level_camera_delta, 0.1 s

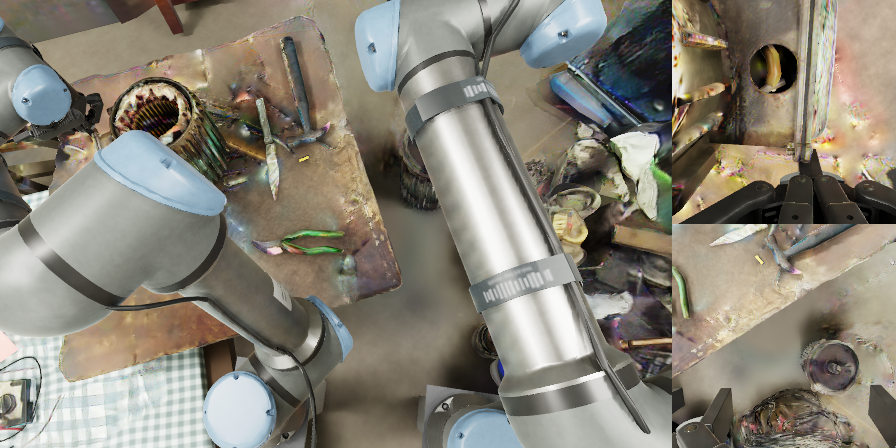R 79 613 461, -23 97 11, 26 -4 96, 87. L -572 823 480, 0 100 0, -89 0 -46, 0. Camera 975, -8 95 31, 100 8 0

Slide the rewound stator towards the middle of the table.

R500500500500500500501 L501500487499493499500
